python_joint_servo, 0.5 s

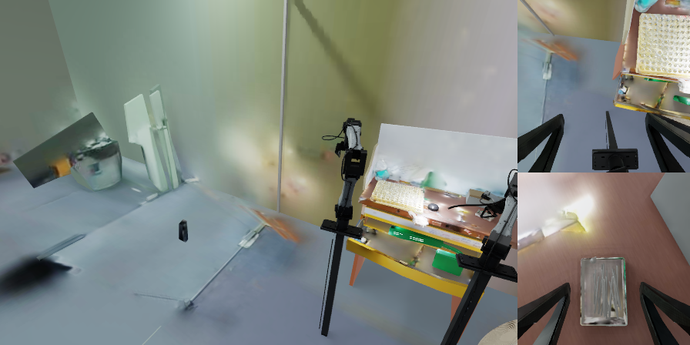R joints -22 140 115 -58 -30 -76, 492 -419 29, 28 42 -86, 82 -57 -1, 85. L joints 14 76 99 -84 6 12, 274 359 326, 49 0 -87, 0 -100 0, 98. Camera -1213 213 866, 82 40 -42, 44 -90 0
right.servo_j([-0.382, 2.452, 2.015, -1.018, -0.516, -1.319])
right.gripper.move(0.085)
left.servo_j([0.239, 1.333, 1.729, -1.464, 0.113, 0.213])
left.gripper.move(0.098)

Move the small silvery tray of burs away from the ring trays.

right.servo_j([-0.392, 2.465, 2.064, -1.076, -0.513, -1.330])
